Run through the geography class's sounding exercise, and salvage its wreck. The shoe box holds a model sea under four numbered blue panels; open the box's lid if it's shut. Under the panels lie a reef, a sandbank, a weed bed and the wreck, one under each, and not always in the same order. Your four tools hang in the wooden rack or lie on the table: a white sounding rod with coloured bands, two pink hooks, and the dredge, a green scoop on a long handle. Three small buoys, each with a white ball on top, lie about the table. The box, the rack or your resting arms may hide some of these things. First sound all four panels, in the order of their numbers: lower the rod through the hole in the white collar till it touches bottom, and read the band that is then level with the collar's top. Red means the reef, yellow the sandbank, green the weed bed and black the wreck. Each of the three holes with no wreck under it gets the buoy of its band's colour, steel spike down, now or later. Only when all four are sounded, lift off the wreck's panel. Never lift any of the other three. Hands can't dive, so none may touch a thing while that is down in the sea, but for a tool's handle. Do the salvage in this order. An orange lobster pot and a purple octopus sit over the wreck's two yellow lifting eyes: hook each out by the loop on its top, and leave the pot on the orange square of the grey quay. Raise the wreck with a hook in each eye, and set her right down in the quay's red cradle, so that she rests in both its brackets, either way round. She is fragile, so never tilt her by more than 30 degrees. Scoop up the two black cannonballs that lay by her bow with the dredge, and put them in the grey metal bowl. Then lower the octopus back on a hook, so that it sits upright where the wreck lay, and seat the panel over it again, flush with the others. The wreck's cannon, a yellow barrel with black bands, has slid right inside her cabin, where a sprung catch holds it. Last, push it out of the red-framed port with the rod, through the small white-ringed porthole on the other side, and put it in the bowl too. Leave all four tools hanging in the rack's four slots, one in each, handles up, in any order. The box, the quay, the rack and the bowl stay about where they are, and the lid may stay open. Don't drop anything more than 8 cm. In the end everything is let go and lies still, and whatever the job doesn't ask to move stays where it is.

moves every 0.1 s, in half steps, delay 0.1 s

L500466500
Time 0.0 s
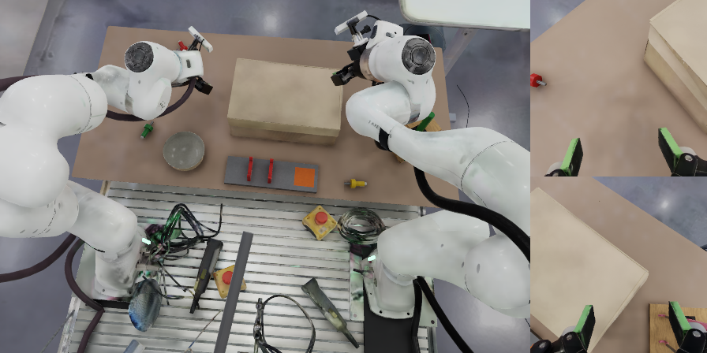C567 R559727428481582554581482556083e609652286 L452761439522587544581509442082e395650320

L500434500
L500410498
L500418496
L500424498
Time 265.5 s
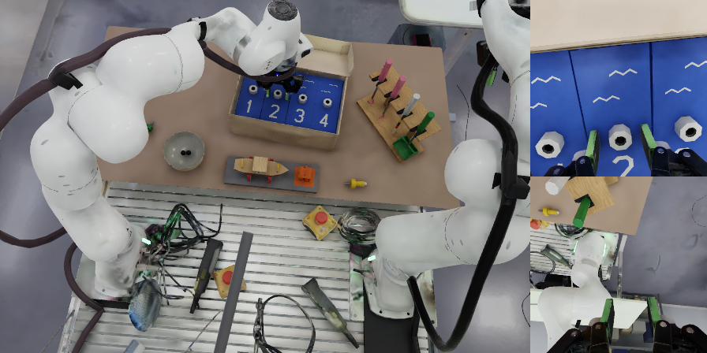C567 R636693394509587452598502522041e605647316 L513763428501600499598499483047e426661351

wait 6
L500476500
L500454500
L498438500
L498444498
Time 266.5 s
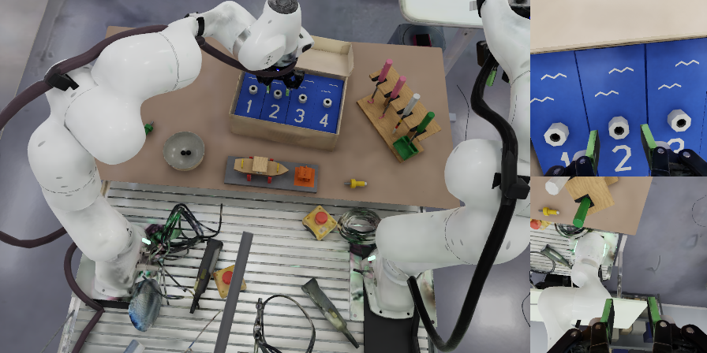C567 R636693394509587452598502522041e605647316 L513753428501600500598499483047e425660350

L500448500
L502446500
L502466500
L500492500
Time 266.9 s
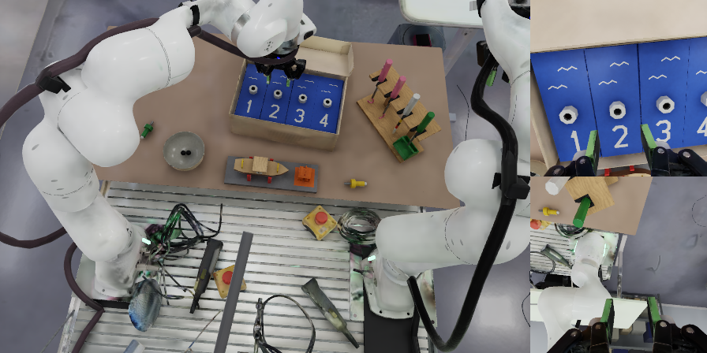C567 R636693394509587452598502522041e605647316 L513744428501600500599499483047e424659349

L502508500
L502504500
hold
hold
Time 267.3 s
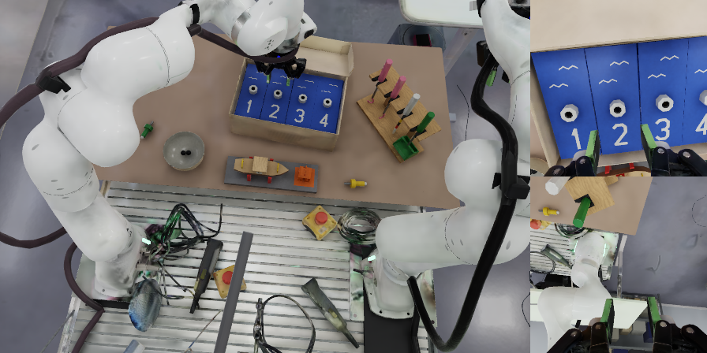C567 R636693394509587452598502522041e605647316 L513744428501600499598499483047e423658348

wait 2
L500472500
L500440500
L498420500
L500424498
L502464500
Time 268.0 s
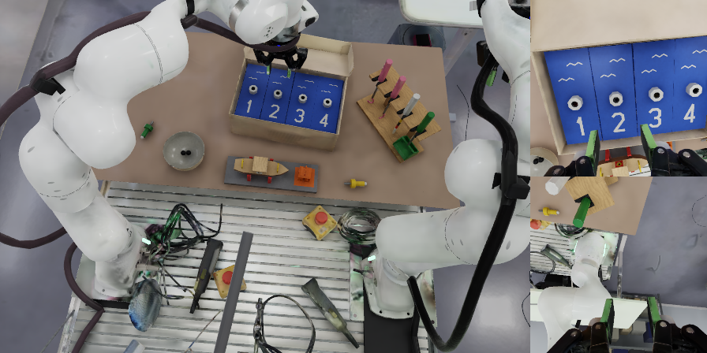C567 R636693394509587452598502522041e605647316 L513731428501600500598499483047e422658347

L502490500
L500506502
hold
hold
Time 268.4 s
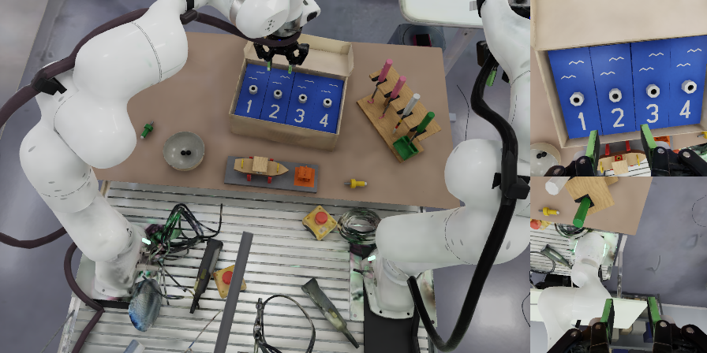C567 R636693394509587452598502522041e605647316 L513730428501600499598499483047e423658348

hold
hold
L493506514498496500500e505504510
L471520554492488502500e512516531
L436542608486478503500e519532565
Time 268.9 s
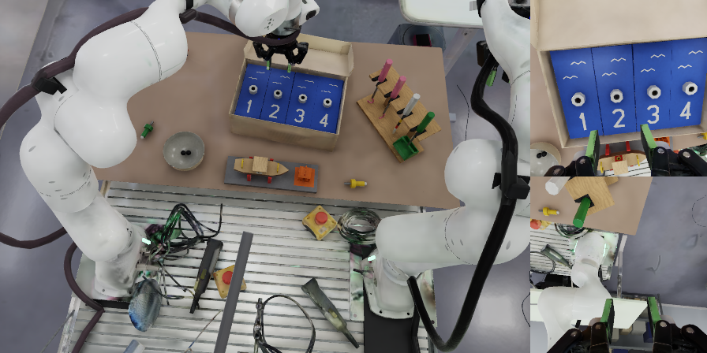C567 R636693394509587452598502522041e605647316 L508733435500600496599500489047e423661354

L400564651480470503500e519550595
L367578669478464501500e504566614
L337586669476460499500e487580625
L312592658474458495500e465590626
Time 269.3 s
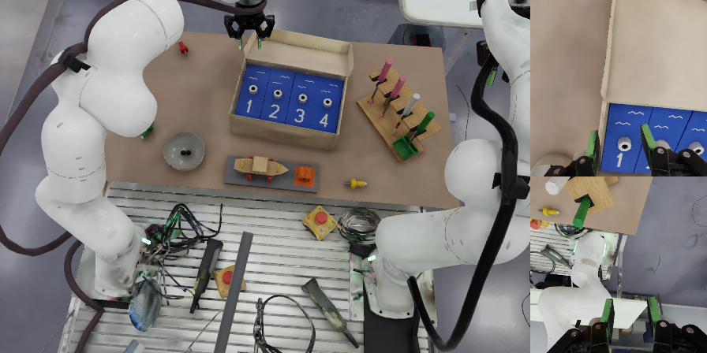C567 R636693394509587452598502522041e605647316 L482748465502598483599501514047e422672371

L301594637474460493500e446598619
L303590608478464491500e433598602
L326578575483470491500e432586576
L366558547488478493500e442566549
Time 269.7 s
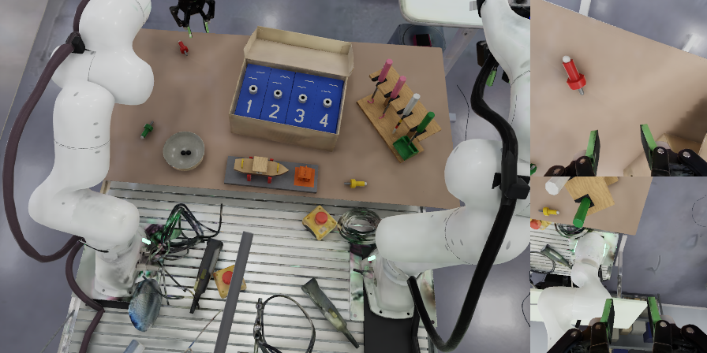C567 R636693394509587452598502522041e605647316 L440768488514594468591500541047e412689391

L425530524492488496500e465542528
L480508509e491520513
L504498500
L504498498
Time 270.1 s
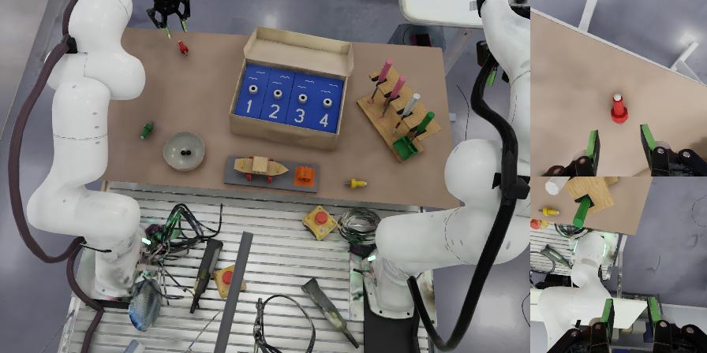C567 R636693394509587452598502522041e605647316 L431771491518592466589500546047e405696396

hold
hold
hold
hold
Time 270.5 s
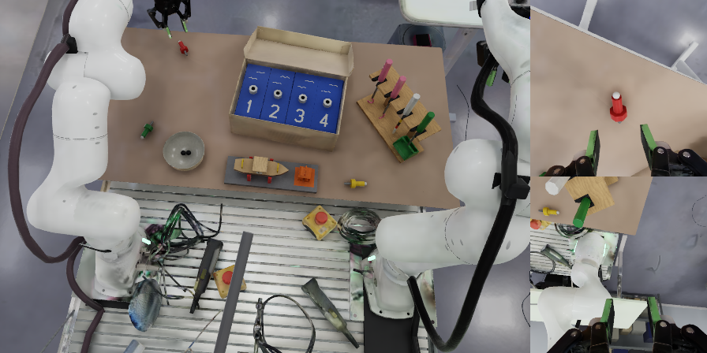C567 R636693394509587452598502522041e605647316 L430772491518592466589500546047e406696396

L502520498
L504540498502498500500
L504532498
L502524496500500500495
L502518496500500500495
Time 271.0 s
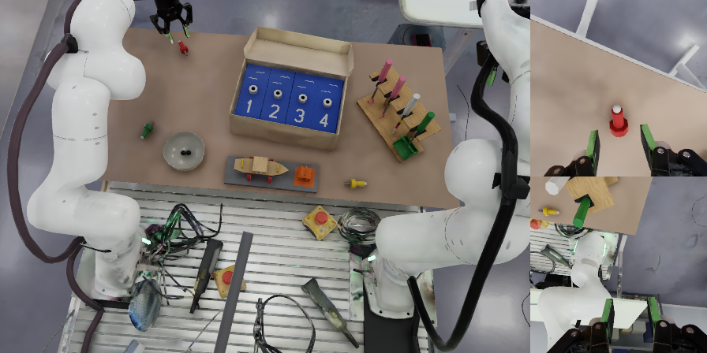C567 R636693394509587452598502522041e605647316 L431778491518593467589500546045e406695396

L502530496
L502522500
L502510500500500500489
L502510500500500500489
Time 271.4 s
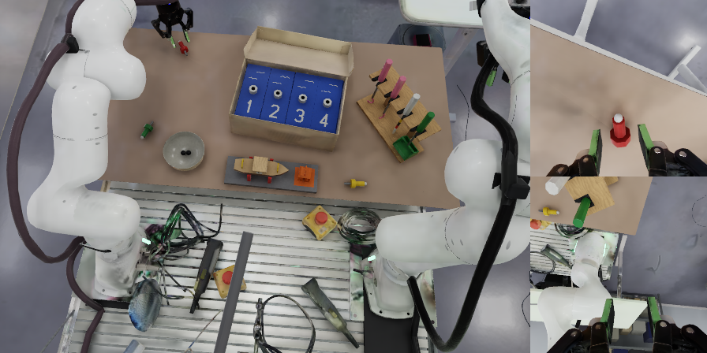C567 R636693394509587452598502522041e605647316 L431782490518593467589500547035e406695396

L502516498500500500492
L500518498
L500514500
L500514500
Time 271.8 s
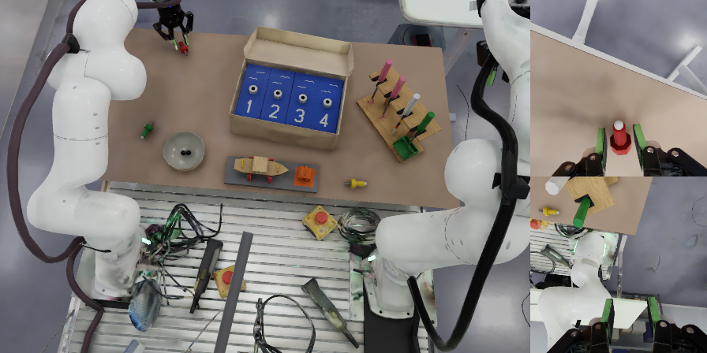C567 R636693394509587452598502522041e605647316 L431785490518593467589500547031e406696396

L502510500
L502506500
hold
hold
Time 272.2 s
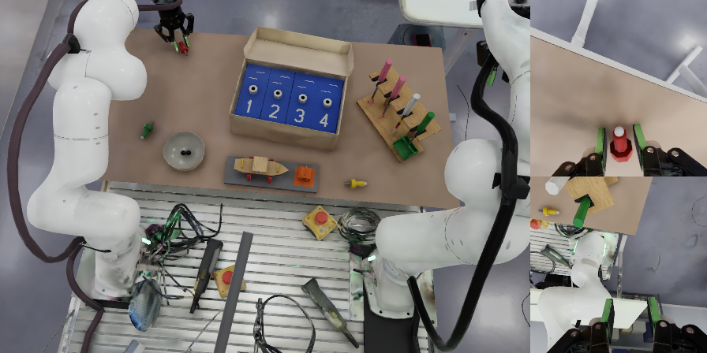C567 R636693394509587452598502522041e605647316 L431787490517593467589500546031e406696396

hold
L500498500500500500470
L500498500500500500470
L500500500500500500473
L500500500500500500483
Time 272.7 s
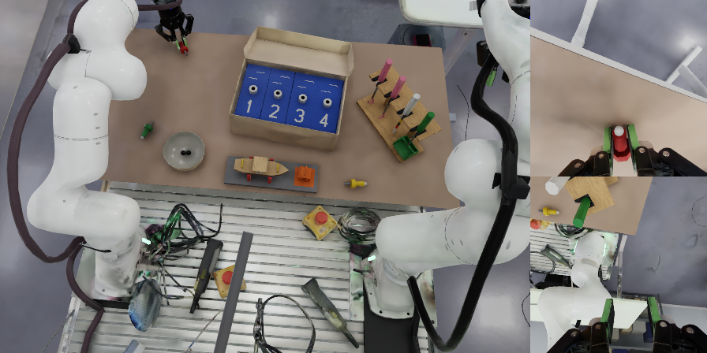C567 R636693394509587452598502522041e605647316 L431786490518593467588500547014e406696396

L500500500500500500487
L500500500500500500487
L500500500500500500487
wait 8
L500476498
L500452498
L500432498
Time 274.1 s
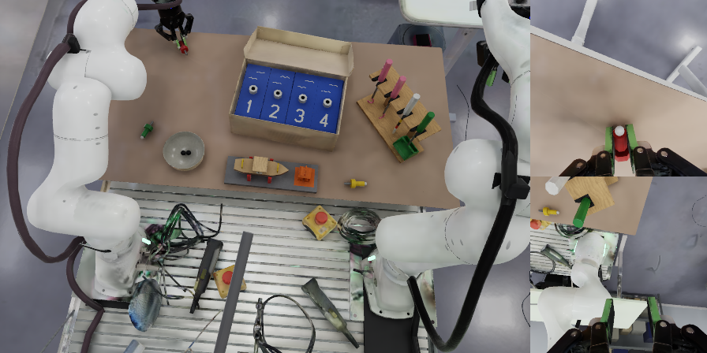C567 R636693394509587452598502522041e605647316 L431782490518593467589500546014e406695395

L500434500
L500434500
L498424500
L495414490
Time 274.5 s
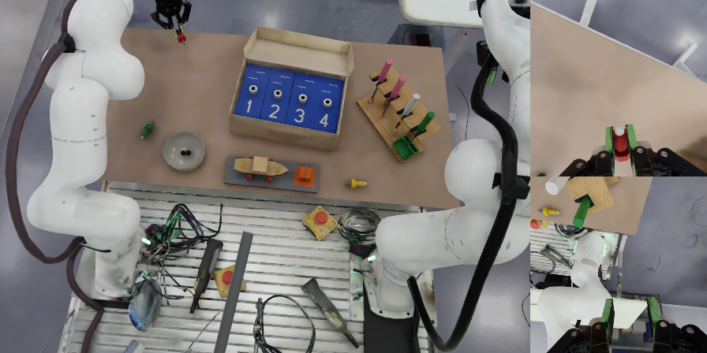C567 R636693394509587452598502522041e605647316 L431765490518593467589500546014e406690393

L495416482
L492424468
L492428458
L492460470
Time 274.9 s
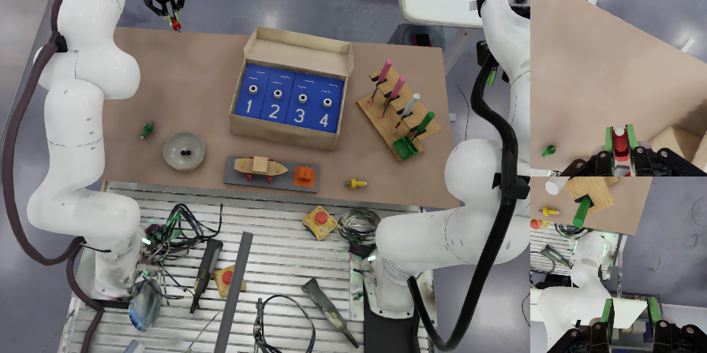C567 R636693394509587452598502522041e605647316 L430749484518593467589500546014e405685389

L495490488
L500512502
L500508504
L500496502
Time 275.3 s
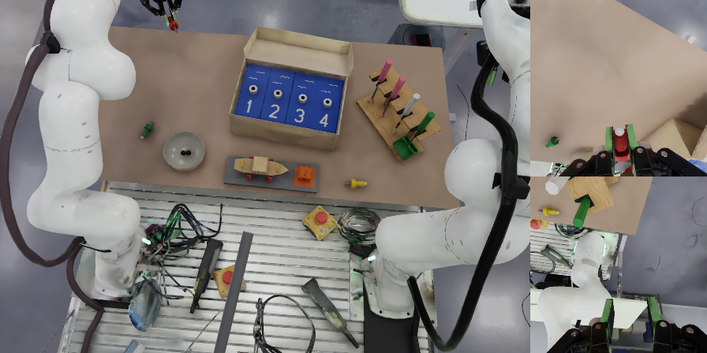C567 R636693394509587452598502522041e605647316 L430750483518593467589500547014e405682387

hold
hold
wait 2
L500470500
L500440500
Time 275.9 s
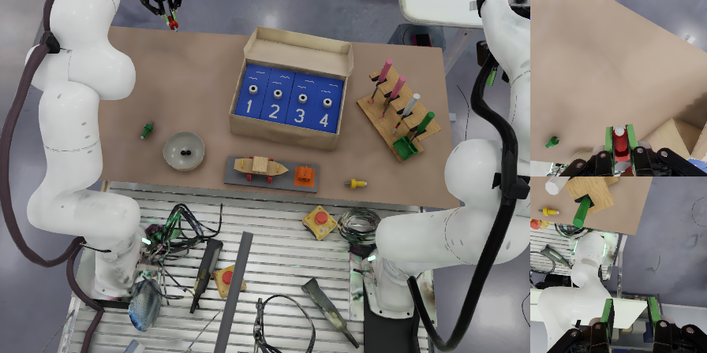C567 R636693394509587452598502522041e605647316 L430748483518593467588500547014e405682387

L500448500
L500486500
L500514502
L500504502
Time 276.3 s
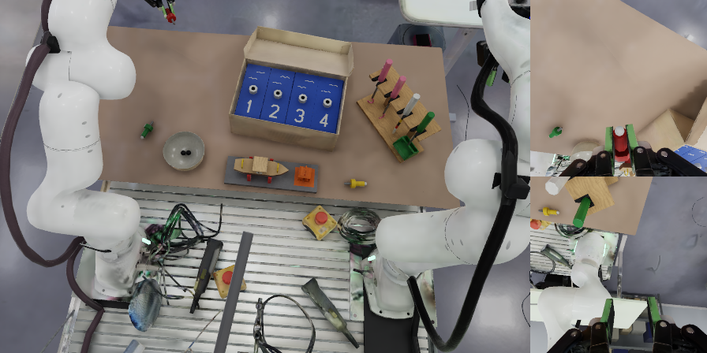C567 R636693394509587452598502522041e605647316 L430742483517593467588500547014e405682387

L500494500
hold
hold
hold
